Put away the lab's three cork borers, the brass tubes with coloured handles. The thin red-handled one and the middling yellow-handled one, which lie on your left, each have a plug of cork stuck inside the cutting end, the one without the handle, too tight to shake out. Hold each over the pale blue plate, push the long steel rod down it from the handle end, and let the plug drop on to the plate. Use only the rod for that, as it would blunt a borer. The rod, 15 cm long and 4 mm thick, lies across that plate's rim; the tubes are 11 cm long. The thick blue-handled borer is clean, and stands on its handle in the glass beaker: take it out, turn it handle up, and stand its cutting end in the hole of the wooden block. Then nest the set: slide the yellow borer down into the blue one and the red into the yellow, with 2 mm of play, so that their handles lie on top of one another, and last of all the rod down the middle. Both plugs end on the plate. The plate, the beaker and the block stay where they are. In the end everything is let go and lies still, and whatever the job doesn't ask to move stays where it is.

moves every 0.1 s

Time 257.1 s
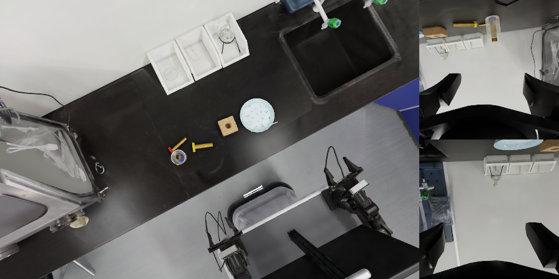C585 R644757244447506584415496447089 L512763178456520587410487457089

L498493502498500498460
L497486505496499497460
L493475512493499494474
L489464519492499493493
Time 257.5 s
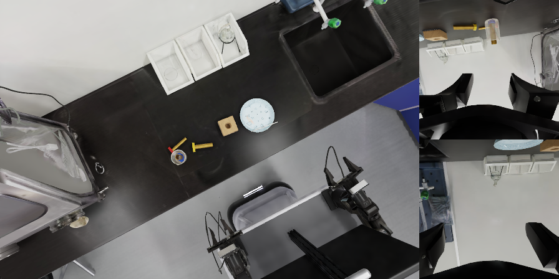C585 R644757244447506584415496447089 L511760179455527585410487457049

L484462527491498491500
L481465532490498491500
L479471536491498491500
L479476537493498491500
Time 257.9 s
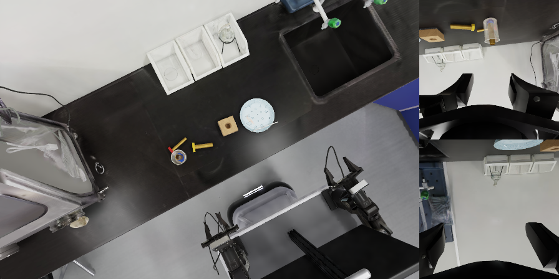C585 R644757244447506584415496447089 L505750189456540580410489457049

L483481531495498493500
L483486531495498493500
L481490534494498493500
L481492534494499494500
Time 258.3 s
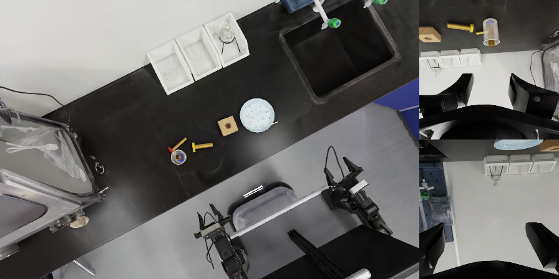C585 R644757244447506584415496447089 L499747198458549576411493455049

L480495535495499495500
L479499536494498495500
L479499536495498495500
L479501535496498495500
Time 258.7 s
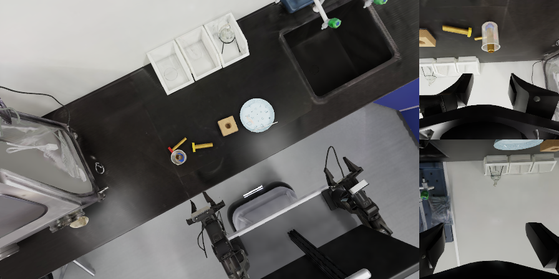C585 R644757244447506584415496447089 L492750210460559570411495454049

L479504535495498495500
L479505534495498495500
L480506533496498495500
L480506531497498496500
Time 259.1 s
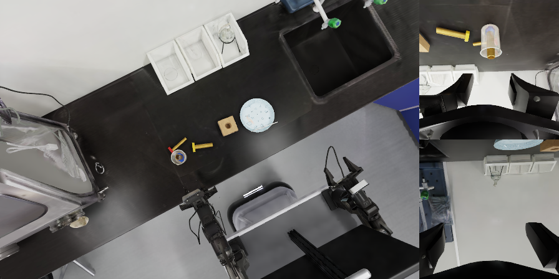C585 R644757244447506584415496447089 L484757223464568564412496454049

L480505530498498496500
L481507529498498496500
L482508527498498496500
L485507524498498497500
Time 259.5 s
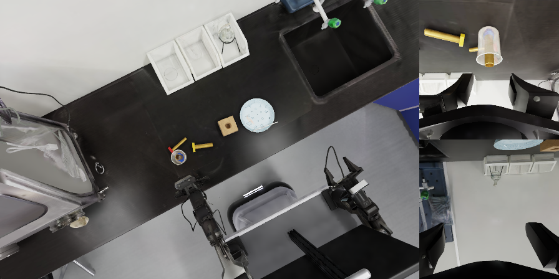C585 R644757244447506584415496447089 L477767233466574558412497452049

L491499516
L494495511501498498500
L494493509501498499500
L494492508501499500500
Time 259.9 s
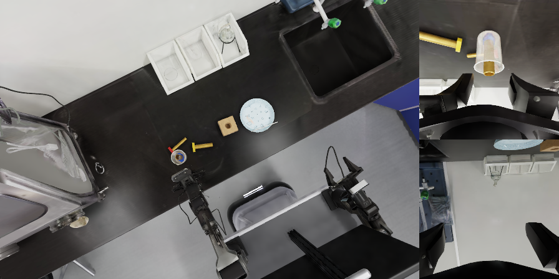C585 R644757244447506584415496447089 L475774238468577555413499451049

L496490506501499500500
L497487505501499500500
L497483504
L497482503
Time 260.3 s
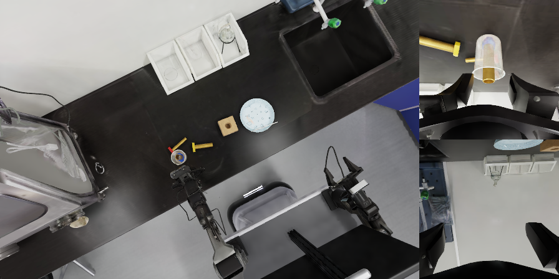C585 R644757244447506584415496447089 L473778240469579553413499450049

L498482503502499501500
L498481503
L498480504502499501500
L499478502
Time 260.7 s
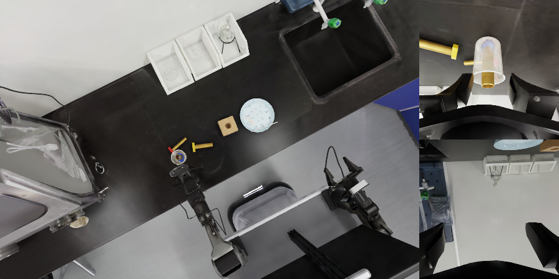C585 R644757244447506584415496447089 L472781241469580551414499449049

L500475500503500501500
L500473499503500502500
L501473499503500502500
L501473499503500502500
L501473499503500502500
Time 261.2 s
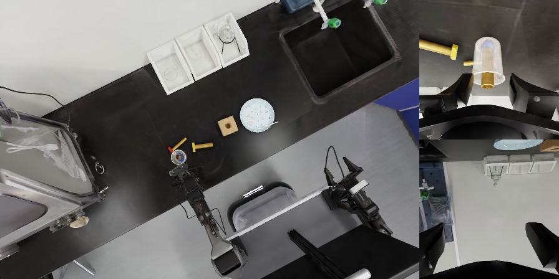C585 R644757244447506584415496447089 L472781241469581551414499449049

L501475499503500502500
L500479500503500502500
L500488500
L500496500
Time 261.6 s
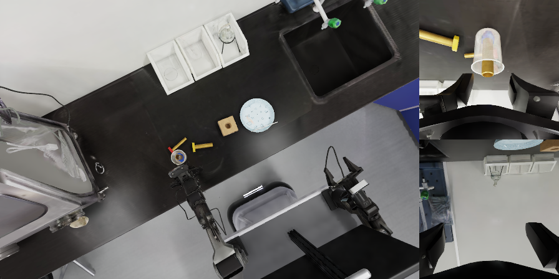C585 R644757244447506584415496447089 L472775241468579553414499449049

hold
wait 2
L496504507
L493506514
L488511523
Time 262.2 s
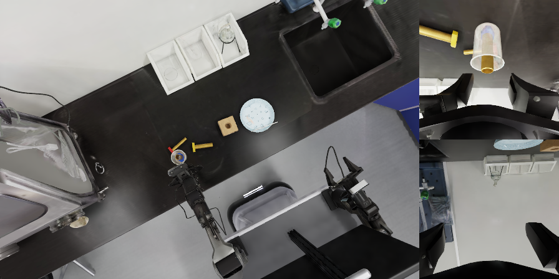C585 R644757244447506584415496447089 L471774244467578554414499449049

L487518528
L488520527499501499500
L491519524
L495516516500501499484
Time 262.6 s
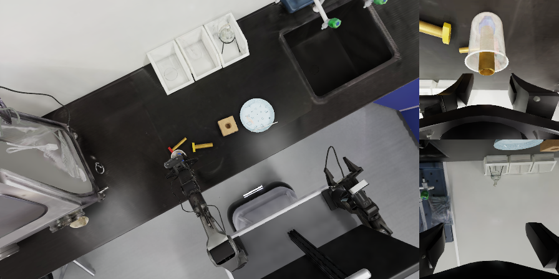C585 R644757244447506584415496447089 L466779251467578553414499449049

L498514511500501499484
L501512506500501500492
L501510505
L501506505
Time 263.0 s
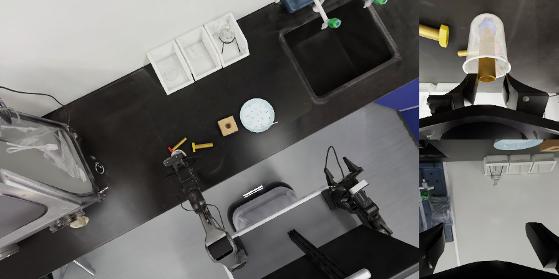C585 R644757244447506584415496447089 L465783253468579553414499449034

L502504504
L503504503500501500466
L503503502500501500466
L502503502500501500475
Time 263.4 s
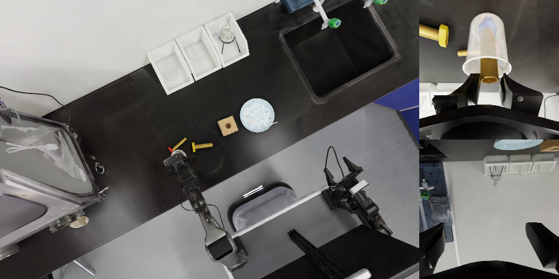C585 R644757244447506584415496447089 L465783253468578553414499449026

L502503502500501500475
L502503502500501500475
L502497502
L502491502
L502482501
L502472501
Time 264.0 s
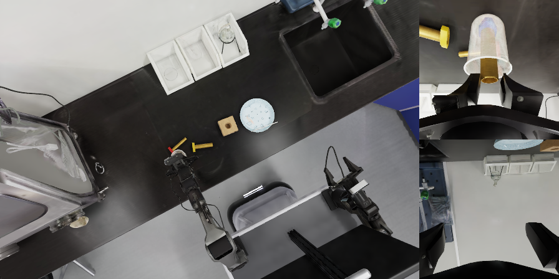C585 R644757244447506584415496447089 L466783253469580552414499450026

L500462501
L500453501503500501490
L500448500504500501490
L500445499504500501490
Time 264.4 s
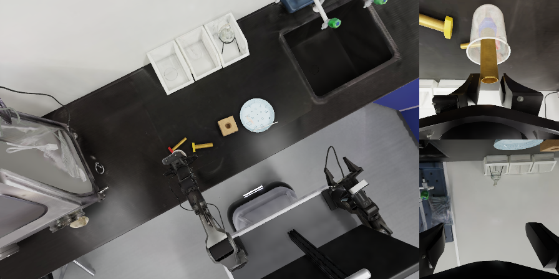C585 R644757244447506584415496447089 L466774254469580551413499450026

L500445499503500501490
L500445498503500501490
L502444499504499501490
L504444500505499500490
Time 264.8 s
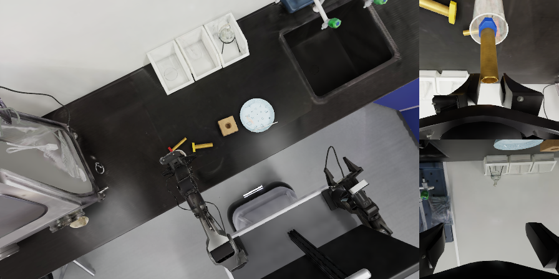C585 R644757244447506584415496447089 L466763254469580552413499450026

R496493501498499504471 L511453509510497498490
R491487501496497507471 L519463517514495496490
R484475503493495513484 L527476525519493494490
R479462505492494518500 L531482531523492492490
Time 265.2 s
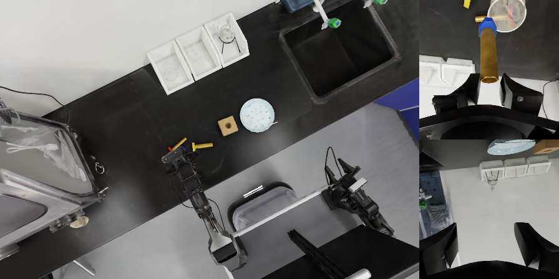C585 R641757245444510582418486445060 L471756260470575558416509446026

R483461505496496516500 L523484523519494494490
R481458507496496517500 L524484521520494493490
R477458509494495518500 L527483521522494492490
R481463507496496515500 L521481516518495494490
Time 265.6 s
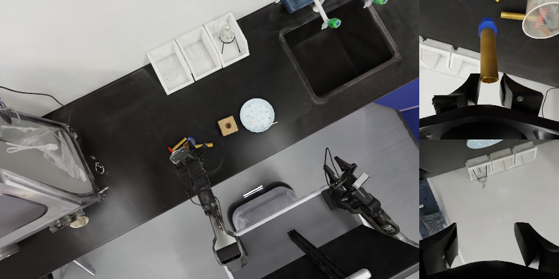C585 R634749246438509578424468444060 L480758267472568568422525442026

R478461509495496516500 L525480517520496492490
R474460512493496517500 L528479517522496491490
R479465510496497515500 L521478513519496493490
R476463511495497516500 L525477513520496491490
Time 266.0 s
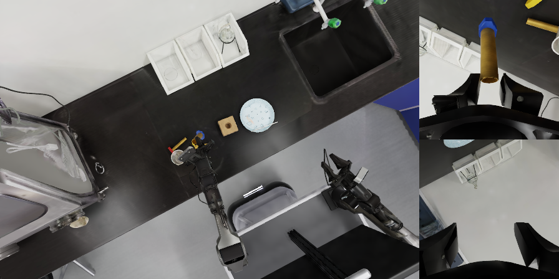C585 R627743249435508575431452445060 L489759271474560576428541443026

R472463513494496517500 L529476512521497490490
R476466511496497515500 L523475510518497492490
R473466512495497517500 L525475509519498491490
R468465513494496517500 L528475508521498489490
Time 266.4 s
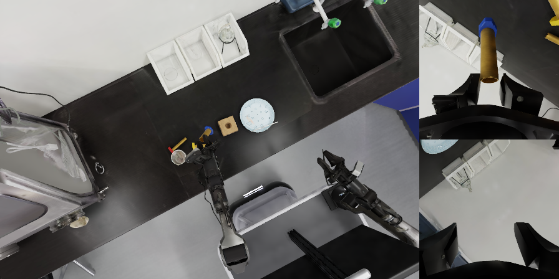C585 R621739252432507573439438450060 L497760274477554581435554446026

R472467511496497515500 L523474507519499492490
R469468512496497515500 L525474506519499490490
R465471513495497516500 L527473504520499488490
R469472512496497515500 L523473503519499489490
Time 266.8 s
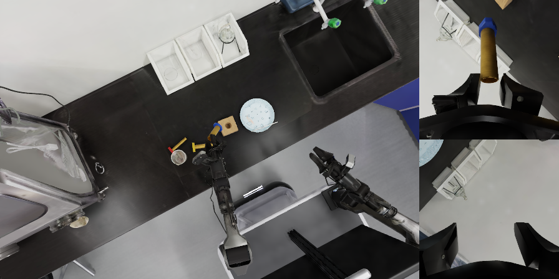C585 R609737257429507570451424458060 L507760275482544588445570454026

R467473512495498516500 L526472502519500488490
R463475512494497517500 L527472500519501489490
R466473510496498516500 L525472499519501489490
R465475510495498517500 L525471498519501489490
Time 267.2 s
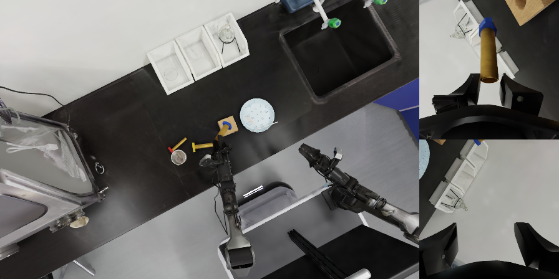C585 R598738262427507568460414467060 L516759274487536592456582462026

R462477510495498517500 L526471497519502488490
R463478509495498517500 L525471496518502488490
R462480508495498517500 L525471494518502487490
R461481507495498517500 L525471493518502487490
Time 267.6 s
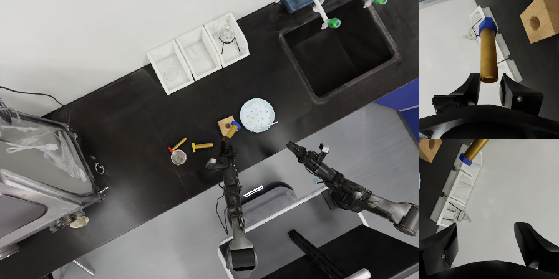C585 R587741265426508567470408477060 L523758272492528596467590471026

R461481506495498518500 L524471492517503487490
R462483504495498518500 L524471491517503487490
R462484503495499518500 L523471489517503486490
R464483502496499517500 L522471489517503487490
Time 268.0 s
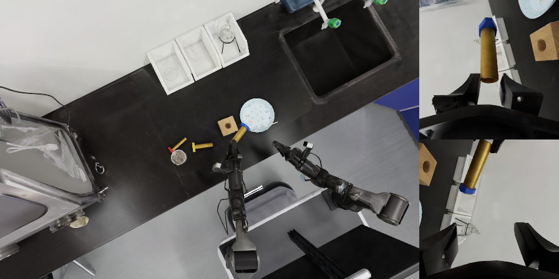C585 R572749267425508566481402491060 L532757268498518598482597482026

R474477501499499515500 L515473492514502490490
R479474500500499514500 L511473493513502492490
R481472498501499514500 L509474493512502492490
R482471498502499513500 L509475493512502493490
